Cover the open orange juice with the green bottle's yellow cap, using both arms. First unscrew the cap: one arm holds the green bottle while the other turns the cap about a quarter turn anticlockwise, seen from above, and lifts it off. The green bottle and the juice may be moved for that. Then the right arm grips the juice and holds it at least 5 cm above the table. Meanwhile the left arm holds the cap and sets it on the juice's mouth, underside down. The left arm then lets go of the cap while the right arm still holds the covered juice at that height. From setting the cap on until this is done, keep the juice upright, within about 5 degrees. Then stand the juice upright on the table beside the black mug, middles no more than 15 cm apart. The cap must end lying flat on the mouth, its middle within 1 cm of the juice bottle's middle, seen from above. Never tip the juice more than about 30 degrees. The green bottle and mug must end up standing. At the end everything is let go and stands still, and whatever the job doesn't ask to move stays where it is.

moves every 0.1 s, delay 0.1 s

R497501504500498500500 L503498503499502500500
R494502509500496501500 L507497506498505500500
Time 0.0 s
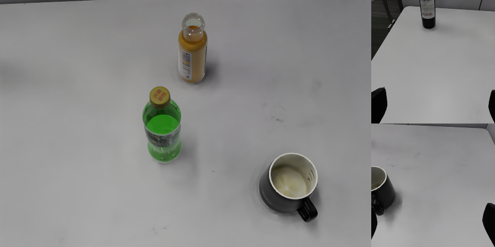C568 R584680281493550587600499509100 L422678272480555581598503522100

R484504520500491502500 L516492514497511501500
R476506530500487503500 L523487522496516501500
R480504525500490502500 L520486519498514501500
R477504525500490503500 L521485521499514500500
R473506527500489503500 L524485522498516500500
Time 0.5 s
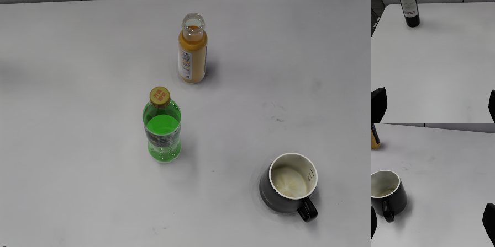C568 R577681289481549585598501521100 L428676277491560579600506507100

R475506524500489502500 L522486521498515500500
R472506524501488502500 L524485523498516500500
R468506525501488502500 L526485525498517500500
R472506522501490502500 L523486522499515500500
R469506522502490502500 L523485524499516500500
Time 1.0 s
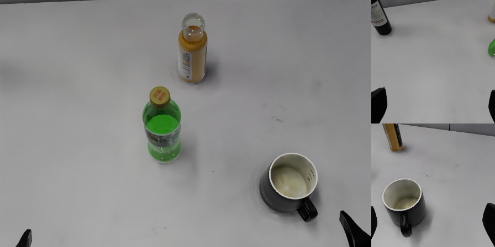C568 R565684298465549580593504538100 L437672286509565575599506484100

R467508522502490502500 L525485526498516500500
R471508518502491501500 L522487524499514500500
R469507518503491501500 L524488525499515500500
R466508519503491501500 L524488527498516500500
R470507516502492501500 L522489524499515500500
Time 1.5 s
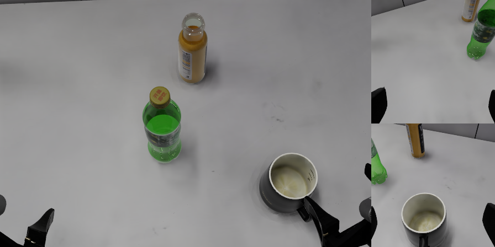C568 R551687306453546575586506550100 L446669296525570567592505461100

R468507516503492501500 L525489525499516499500
R465509516503492502500 L526489527499516499500
R468507514504493502500 L523490525499514499500
R466505514505492502500 L526491525500516499500
R463506515505492502500 L529492527499517499500
